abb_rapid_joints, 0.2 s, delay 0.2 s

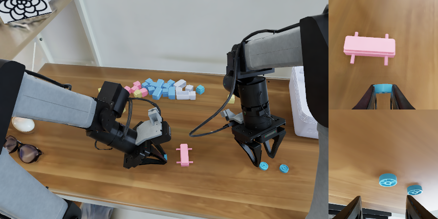R joints 19 113 75 -79 7 -14, 235 -171 38, -39 -26 -88, 57 -82 -1, 44. L joints -11 86 31 -19 44 61, 221 70 24, 7 -72 -69, -98 -17 7, 17. Camera -108 -13 554, 67 13 -73, 13 -99 -6
T_ROB_R: MoveAbsJ [18.9,112.6,74.5,-78.9,7.0,-14.1], vmax, fine, tool0;
T_ROB_R: g_MoveTo 44.0;
T_ROB_L: MoveAbsJ [-10.9,85.9,31.2,-18.9,43.6,61.5], vmax, fine, tool0;
T_ROB_L: g_MoveTo 17.0;

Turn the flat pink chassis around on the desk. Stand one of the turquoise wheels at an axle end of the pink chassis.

T_ROB_R: MoveAbsJ [18.6,112.7,73.6,-78.0,8.4,-15.7], vmax, fine, tool0;
T_ROB_R: g_MoveTo 44.3;
T_ROB_L: MoveAbsJ [-10.9,89.2,34.3,-19.6,48.7,68.3], vmax, fine, tool0;
T_ROB_L: g_MoveTo 11.7;
